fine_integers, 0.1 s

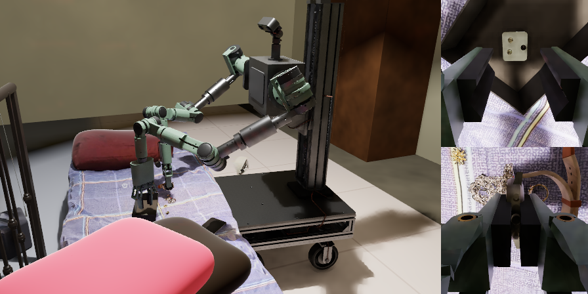R 551 25 81, -3 20 -98, 12 -97 -21, 5. L 663 186 74, 0 0 -100, -83 -55 0, 33. Base. Camera 666 1674 858, -20 -92 -34, -98 21 0
55079,2497,8092,-29293,-1783,307,485,66285,18611,7442,27665,-14883,-34,3277,0,0,0

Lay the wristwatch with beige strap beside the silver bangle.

55084,2495,8093,-29287,-1756,315,0,66292,18626,7736,27663,-14864,-24,3277,0,0,5
